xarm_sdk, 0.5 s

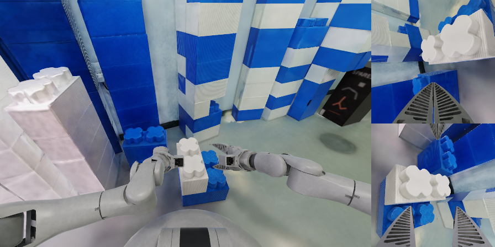R 543 -124 447, 64 42 -64, 71 0 71, 99. L 547 121 459, 76 -3 -64, -64 0 -76, 0. Base. Camera 45 26 1052, 78 0 -62, 0 -100 0
right.set_servo_cartesian([542.6, -124.2, 447.1, 132.2, -17.3, 108.3])
right.set_gripper_position(700)
left.set_servo_cartesian([546.7, 121.3, 459.3, -130.1, -1.2, -91.2])
left.set_gripper_position(0)
base.move(0.0, 0.0, 0.0)

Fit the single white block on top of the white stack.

right.set_servo_cartesian([542.9, -124.5, 447.1, 132.2, -17.2, 108.3])
right.set_gripper_position(706)
left.set_servo_cartesian([546.7, 121.3, 459.2, -130.2, -1.1, -91.2])
base.move(9.0, -12.6, 0.2)
